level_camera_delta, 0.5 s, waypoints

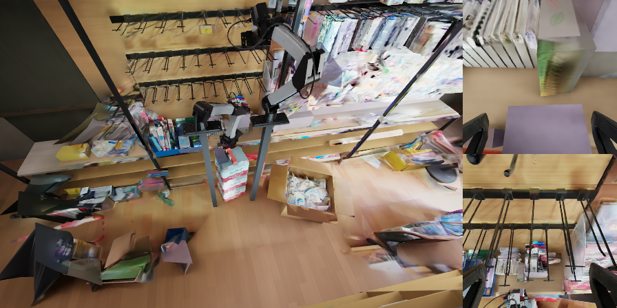R 112 428 1052, -14 55 82, 98 -2 18, 98. L -28 1148 1039, -21 58 79, 97 3 24, 97. Camera 1234, 0 80 60, 100 0 0

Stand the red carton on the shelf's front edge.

R500500500500500500500 L522446468493506488501
